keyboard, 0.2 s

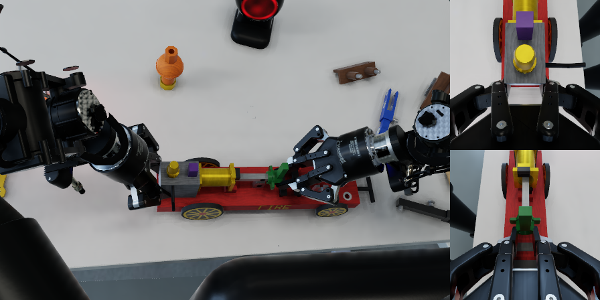R 232 793 329, -70 71 -5, -8 0 100, 23. L 30 812 315, 50 86 4, 8 0 -100, 41. Camera 883, 15 89 42, 99 -16 0

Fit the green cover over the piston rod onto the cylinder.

R> a5 x23 L> x41
